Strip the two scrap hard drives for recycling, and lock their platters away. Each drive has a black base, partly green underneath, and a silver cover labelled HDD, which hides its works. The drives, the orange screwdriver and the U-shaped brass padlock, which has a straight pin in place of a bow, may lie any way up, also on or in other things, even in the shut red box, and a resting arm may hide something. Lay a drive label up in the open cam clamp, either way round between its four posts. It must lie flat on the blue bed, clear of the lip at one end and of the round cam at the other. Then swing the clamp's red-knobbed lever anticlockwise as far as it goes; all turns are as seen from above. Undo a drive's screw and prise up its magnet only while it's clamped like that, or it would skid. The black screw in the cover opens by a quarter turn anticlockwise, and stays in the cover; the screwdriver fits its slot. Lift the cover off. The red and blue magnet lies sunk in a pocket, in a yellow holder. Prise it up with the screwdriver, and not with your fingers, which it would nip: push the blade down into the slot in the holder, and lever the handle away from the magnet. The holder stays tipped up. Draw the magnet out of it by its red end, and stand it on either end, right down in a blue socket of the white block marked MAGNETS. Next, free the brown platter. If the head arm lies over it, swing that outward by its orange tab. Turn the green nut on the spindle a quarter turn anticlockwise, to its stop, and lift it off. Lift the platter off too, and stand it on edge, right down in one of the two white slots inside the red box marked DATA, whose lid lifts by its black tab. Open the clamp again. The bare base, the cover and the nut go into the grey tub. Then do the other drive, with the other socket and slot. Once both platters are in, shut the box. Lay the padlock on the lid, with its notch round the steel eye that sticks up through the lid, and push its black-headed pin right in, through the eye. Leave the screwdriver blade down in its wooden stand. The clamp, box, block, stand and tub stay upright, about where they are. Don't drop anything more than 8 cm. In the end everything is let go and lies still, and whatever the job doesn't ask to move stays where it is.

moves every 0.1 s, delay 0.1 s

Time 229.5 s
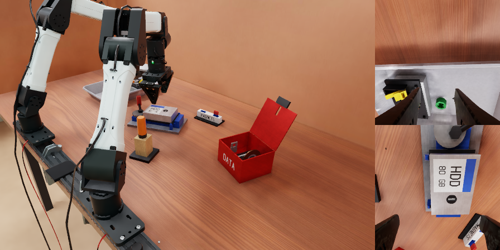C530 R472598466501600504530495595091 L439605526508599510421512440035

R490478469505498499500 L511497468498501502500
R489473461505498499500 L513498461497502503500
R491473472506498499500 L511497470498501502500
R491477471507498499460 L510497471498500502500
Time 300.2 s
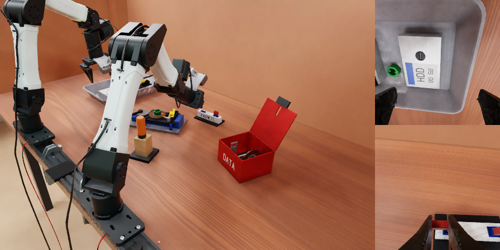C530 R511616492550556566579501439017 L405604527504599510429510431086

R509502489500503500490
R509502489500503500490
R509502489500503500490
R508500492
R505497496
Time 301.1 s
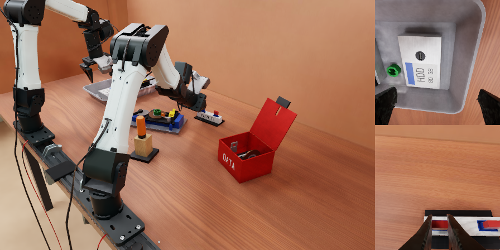C530 R513618489552556565578501437017 L405604527504599510429510431086

R500494501
R500494501
R500495501
R500495501
R500495501
R500495501
R500495501
R500496501
R500498500
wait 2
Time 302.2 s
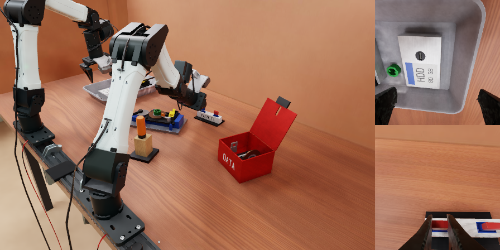C530 R513616489552556565578501437017 L405604527504599510429510431086

hold
R501498501
R502496502
R502496502
R502496502
R502496502
R502496502
R502496503
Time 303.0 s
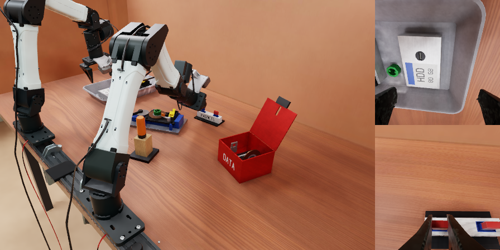C530 R513617489552556564578501437017 L405604527504599510429510431086

R502496503
R502495504
R501495504
R501496503
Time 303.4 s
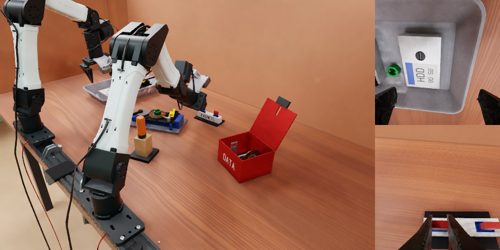C530 R514616490552556565578501437017 L405604527504599510429510431086

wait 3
R500503500
R500506499499500500490
R500509499
R500512498498500501490
R500515498497500501490
R500517497497500501490
R499519497496500501490
R499519497496500501490
R499519497496500501490
R499519497496500501490
R499519497496500501490
R499519497496500501490
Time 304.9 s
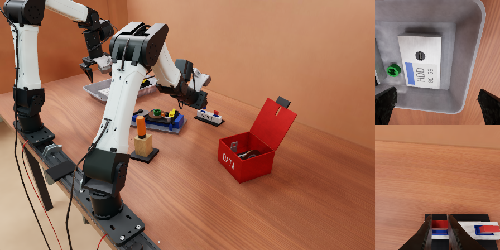C530 R514616490552556565577501437017 L405604527504599510429510431086

R499517497497500501490
R499511498
R499505499
R499504499
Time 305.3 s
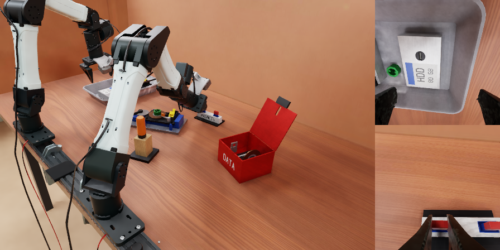C530 R514620489551558563578500437017 L405604527504599510429510431086

hold
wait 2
R500501499500500500518
R500501499500500500518
R500501499500500500515
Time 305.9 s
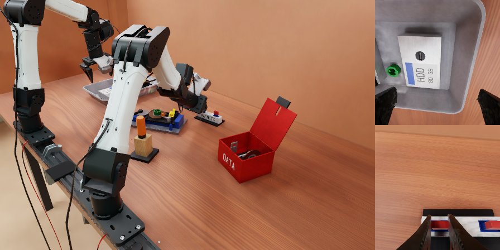C530 R514620489551558563578500437033 L405604527504599510429510431086

hold
R500502499
R499502499
R499502499 L511501490500498500460
R500502498 L523501481499496500460
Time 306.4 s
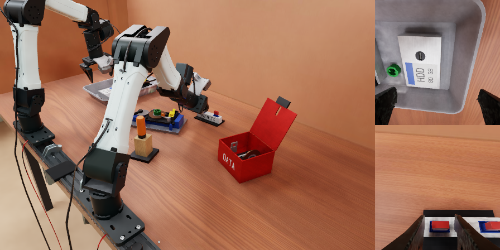C530 R514620489551558563577500437034 L407604526504599510428510431057

R499502499 L529502474499494500460
R500491500501500500500 L530503471498492500471
R500480501503500499500 L528503470498490500481
R500472503505500498500 L527501472499490500495
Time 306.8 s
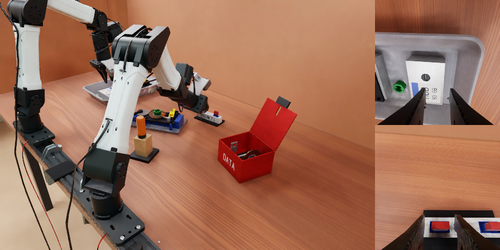C530 R514620489551558564577500437034 L417605518505600508430510430019

R495464495503500500500 L529499474500490499500
R489457487501499501500 L531496477500490498500
R485450483501499502500 L533494479501489498500
R485455476499499504500 L534495479501489498500
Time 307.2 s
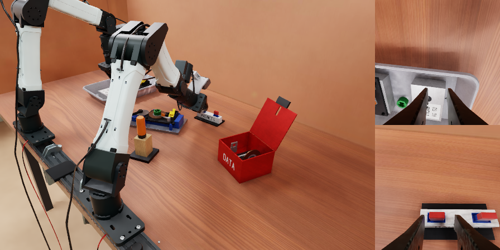C530 R512613484550562560577499437034 L429604508506599508434510426019

R485467467496500507500 L535496479500489498500
R485477462494500510500 L533500478499489499500
R489481476499499508500 L522500486500491499500
R489480476500499509500 L523500486500491499500
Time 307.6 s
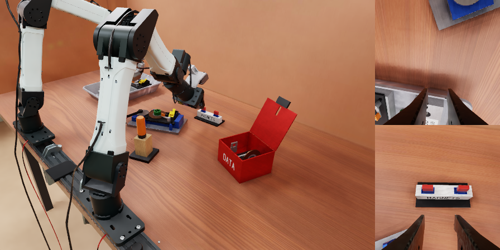C530 R508610474547571553577497436034 L438604501507600507438510422019

R486483469496499510500 L527499483499491499500
R482482462494499512500 L534500478499491499500
R488479478500499508500 L524500484499493499500
R488480478500500508500 L524499485499492499500
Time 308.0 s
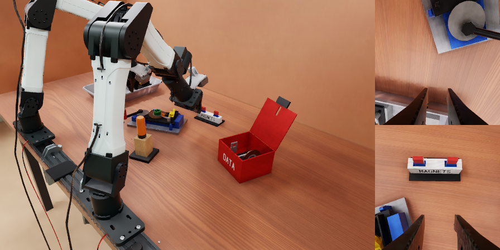C530 R505608463540580546577498437034 L447605494507600506441509419019

R484485469496499510500 L527499482499492499500
R482486461494499512500 L534500478499492498500
R488483476499500508500 L524500482499493499500
R487483477499499508500 L523500483499492499500
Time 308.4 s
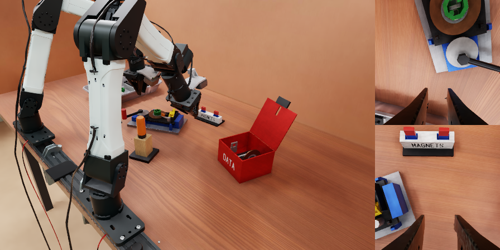C530 R501607452532587537577499436034 L455605488507600505445508417019

R483487470496499510500 L527499481498492499500
R482486462494499512500 L534500477498492498500
R487485476499499508500 L525501481498493499500
R487489478498499508500 L525501481498492499500
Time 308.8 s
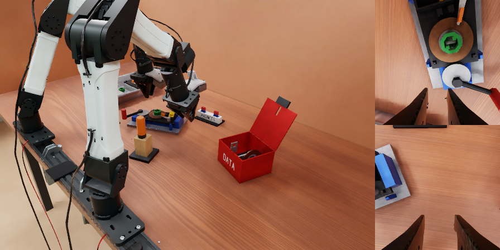C530 R497606440523594527576500435034 L463605481506600504449507414019

R484495474495498510500 L526500481498492499500
R484497472494498510500 L529500480498493498500
R487494478497498508500 L525501480498494498500
R490492486500498506500 L517505484498494499500
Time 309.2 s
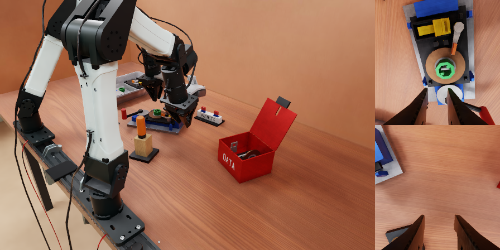C530 R494607432514597517576501435034 L471606475507600503453506412019

R492492492501498504500 L512509489498494500500
R493492495502498503500 L509510491498495501500
R493492496502498502500 L507510492499496501500
R493492496502499502500 L507508492
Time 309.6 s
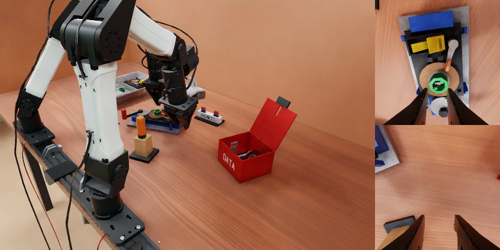C530 R493607430512598516577501436034 L472609473505600502456504410019

R494492496502499502500 L507507492499498500500
R494492496502499502500 L507508493
R494492496502499503500 L508509494499498500500
R494492496503499502500 L508506495
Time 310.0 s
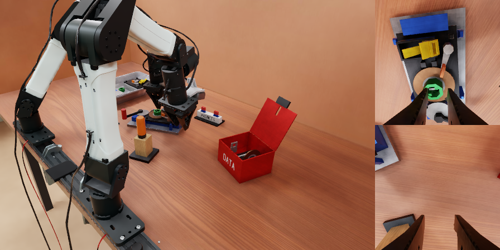C530 R493607430512598515577501436034 L472611471503600502457503410019

R495491498503499502500 L508503496
R495491498503499502500 L508500497
R495491499503499502500 L508499498
R495491499503499501500 L506500498
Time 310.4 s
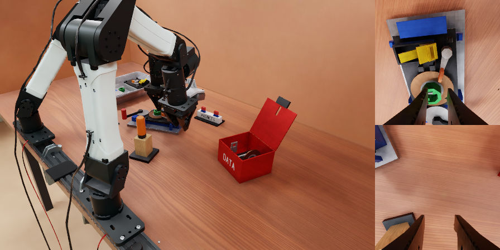C530 R493607429511598515577501436034 L473611471504600502457503410019

R496492500503499501500 L503501499
R497496499
R497500499
R499501499
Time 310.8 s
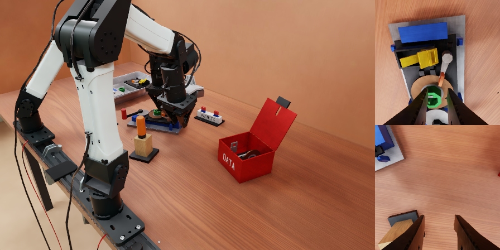C530 R492605429510598518577504437034 L474612470504600501458503409019

R499501499
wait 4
L499506499500500502500
L498512499499500503500
L497517499499500504500
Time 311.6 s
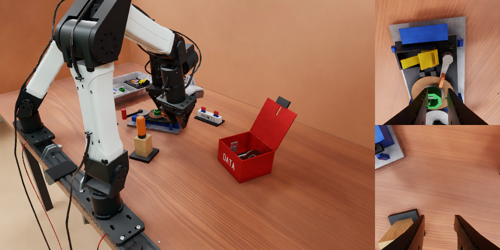C530 R492605429509598518577504437034 L474614470503600501458502409019

L496519499499500504500
L496513499499500503500
L495508499
L494497493500500500500
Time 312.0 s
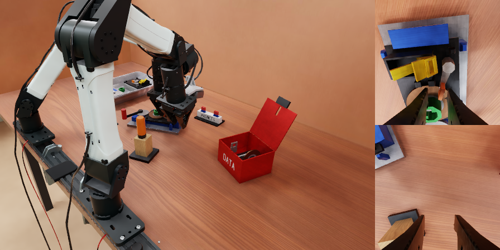C530 R492605429509598518577504437034 L475617470502600500458501409019

L493489486500500498500
L491492484
L490494486500500501500
L491497490
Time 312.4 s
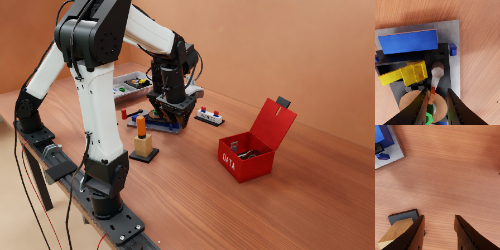C530 R492605429509598518577504437034 L475617466503600501457502410019

L491498492500499502500
L490500492
L490501492499499503500
L489502493499499503500
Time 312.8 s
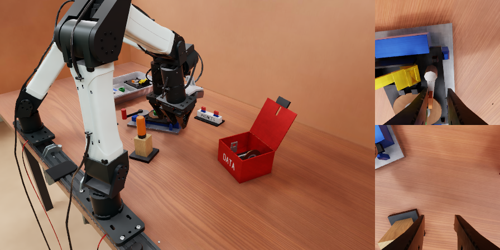C530 R492605429509598518577504437034 L475617465502600501458502409019

L490501494
L489501494
L490501494
L489501495
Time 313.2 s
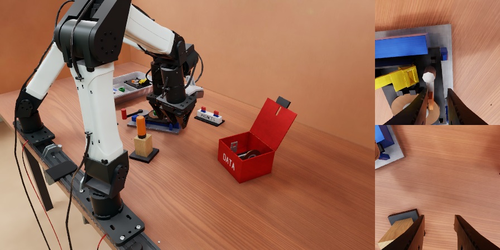C530 R492605429509598518577504437034 L475617464502600501458502409019

L489501495
L489501495
L492499496
L493499497
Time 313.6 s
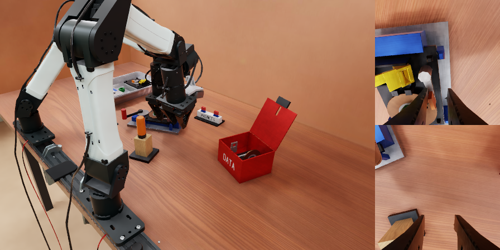C530 R492605429509598518577504437034 L474618463501600500458501409019

L496499499
L497499499
L498499500
hold
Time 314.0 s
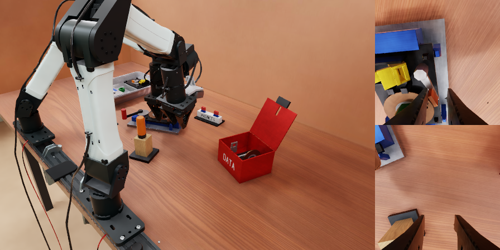C530 R492605429509598518577504437034 L473618463501600500458500409019

hold
L502494500500500498500
L504488501501500497500
L503474515501497495500
L504460529502493493500
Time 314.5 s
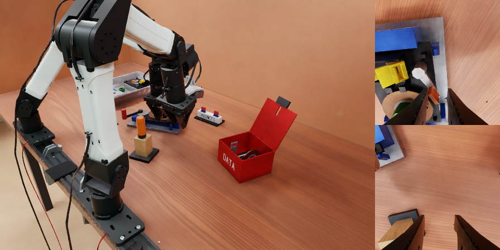C530 R492605429509598518577504437034 L472617463500600500458500409019

L504466532502492493526
L510477533503492491526
L508489525503494493513
L505495519502495495500
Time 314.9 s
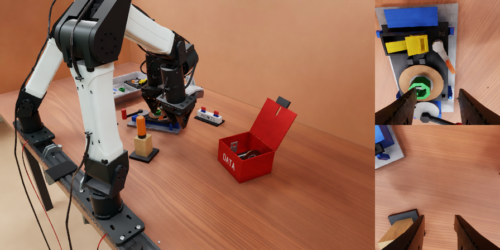C530 R492605429509598518577504437034 L470612469501600499464500407044

L504497518502496495500
L502498518502496496500
L503497518502496496500
L503496518503496496500
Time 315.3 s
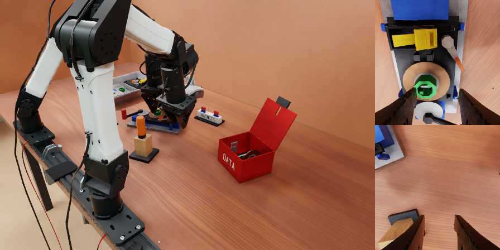C530 R492605429509598518577504437034 L468613471501600499467500406044

L504496517503496496500
L505495515503497496500
L506493513503498496500
L506493512503498496500
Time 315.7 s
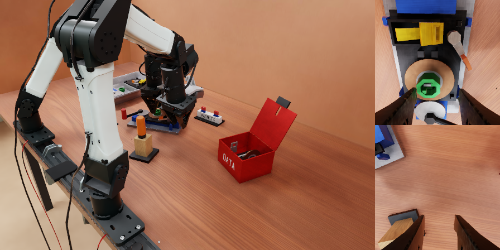C530 R492605429509598518577504437034 L468614472501600499468500405044

L506493512503498496500
L506493512503498496500
L505493511503498497500
L504494508502499498500
L504496505
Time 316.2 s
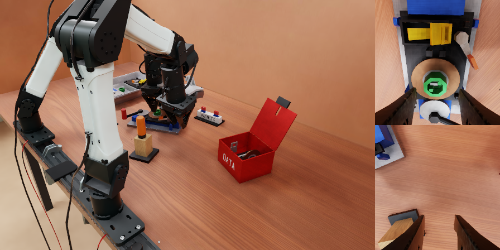C530 R492605429509598518577504437034 L468613475503600500470501405044

L504496503
L504496503
L504496502
L503497501
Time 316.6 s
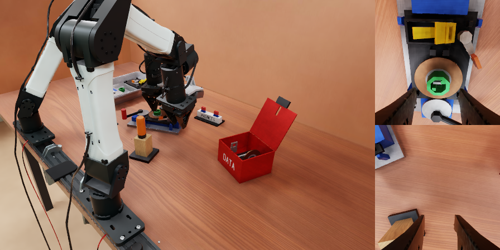C530 R492605429509598518577504437034 L469613475504600501470502405044

L502499501
hold
hold
hold
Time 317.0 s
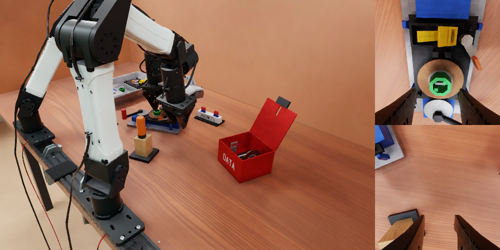C530 R492605429509598518577504437034 L470612475505600501470503405044

hold
L498506500
L497510500500500502500
L495514499499501503500
L492517498499501505500
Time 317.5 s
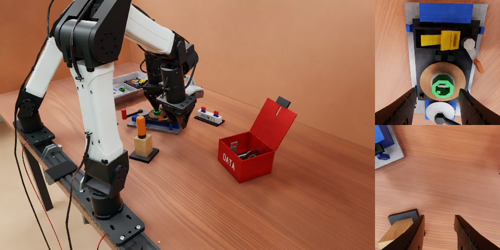C530 R492605429509598518577504437034 L471612476507600502470504405044

L491519498499501506500
L490522498498500507500
L489525497498500507500
L489526497498501507500
L489526497498501508500
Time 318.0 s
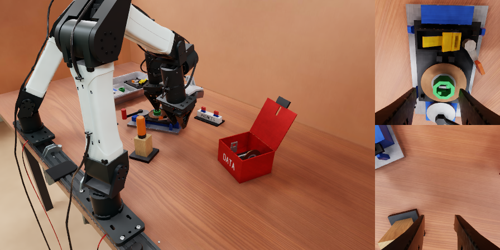C530 R492605429509598518577504437034 L471612476508600502470504405044

L487526496498501508500
L487526496498501508500
L487525496498501508500
L487525496498501508500
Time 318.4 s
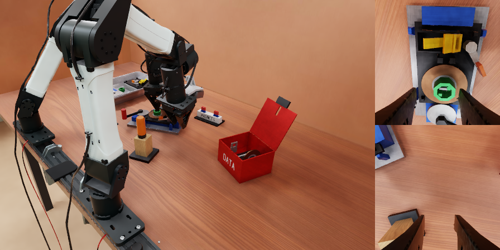C530 R492605429509598518577504437034 L471613476507600502470504405044

L489521497498500507500
L493513498499501504500
L497504499
hold
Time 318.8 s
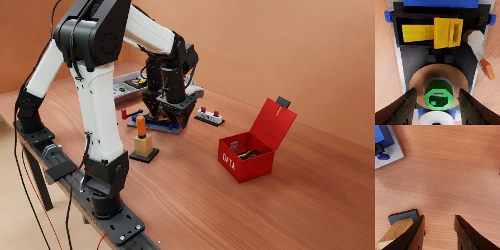C530 R492605429509598518577504437034 L468619475501600500470500405044

hold
L501499500500500500460
L501499500500500500460
L501499500500500500475
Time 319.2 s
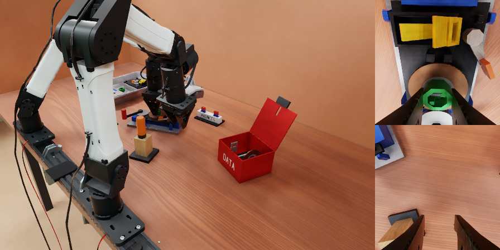C530 R492605429509598518577504437034 L468619475500600500469500405026

L501499500500500500475
L501499500500500500475
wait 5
L502499500
L502499500
hold
L501499500500481499490
L501499500499462499490
L501499500499446499490
L501499500499437500490
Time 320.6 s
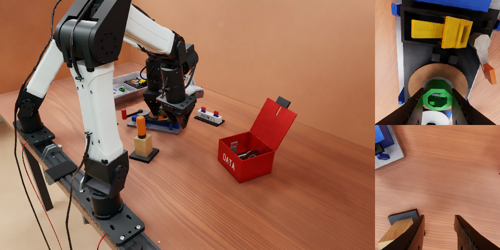C530 R492605429509598518577504437034 L468619475500600500493500400026

L500499500499433500490
L501499500499431499490
L500499500499431499490
L500499500499431500490
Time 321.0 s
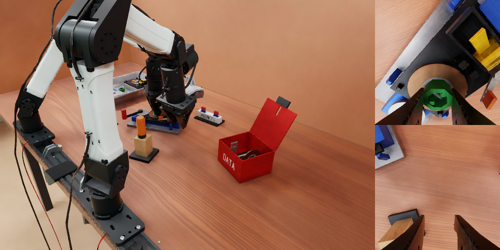C530 R492605429509598518577504437034 L468619475500600500560500420026

L500499500499430500490
L500499500499430499490
L500499500500449499490
L499499500500468500490
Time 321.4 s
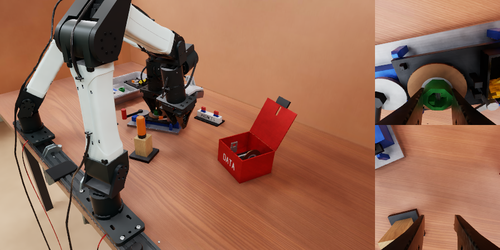C530 R492605429509598518577504437034 L469619475500600500593500462026

L499499500500483500490
L499499500500490500490
L499500500500494500490
L499499500500496500490
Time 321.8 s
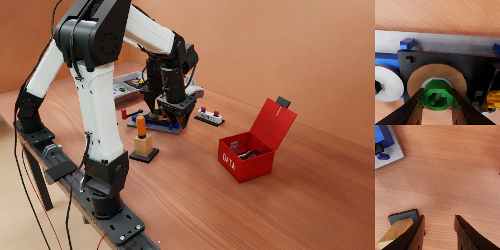C530 R492605429509598518577504437034 L469619475500600500597500474026

hold
hold
hold
hold
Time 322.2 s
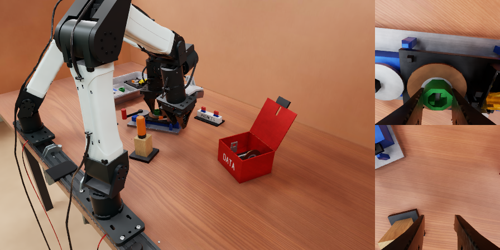C530 R492605429509598518577504437034 L469619475500600500597500477026

L502487501501500496490
L505475501502500493490
L507459502502501493490
L508444503502501492490
L500451515502504493490
L490465525502507495490
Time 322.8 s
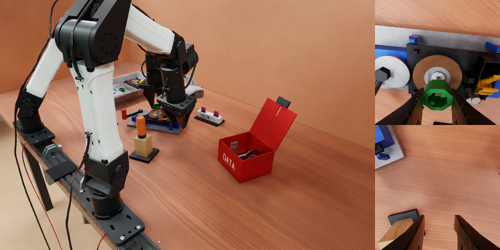C530 R492605429509598518577504437034 L470609475503600500597497477026

L480481530501508499490
L477488534501511499490
L476490534502513499490
L474490534502515499490
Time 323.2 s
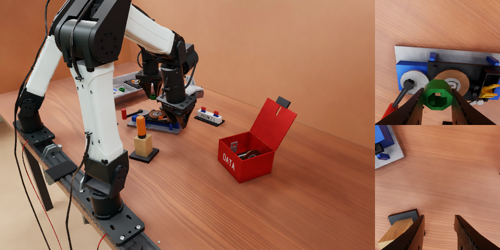C530 R492605429509598518577504437034 L463607487502600500596498473026

L474490535502515499490
L474491536502516499490
L475491536502516498490
L477493536502516499490
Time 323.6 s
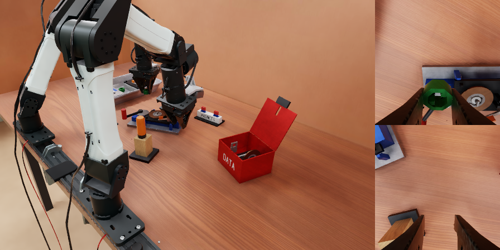C530 R492605429509598518577504437034 L455607499501600500593499464026

L479495537502516499490
L481496538502516499490
L488496528502514499490
L488497529502514499490
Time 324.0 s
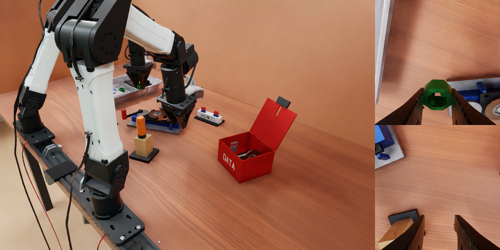C530 R492605429509598518577504437034 L448606511502600501590499456026

L485500531502514500490
L480501537501514501490
L485501528501512501490
L486503527501513500490
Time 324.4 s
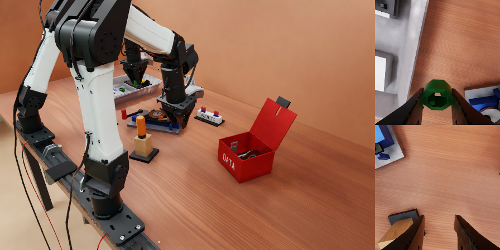C530 R492605429509598518577504437034 L442606521502600502586499448026

L485505529501514500490
L481507535501514500490
L479513538501513501490
L480517536501514501490
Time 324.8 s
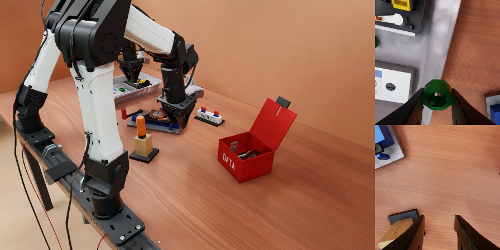C530 R492605429509598518577504437034 L436608531502600503581500441026

L482520534500515501490
L484525530501514500490
L487526525501512500490
L490525517500510500490
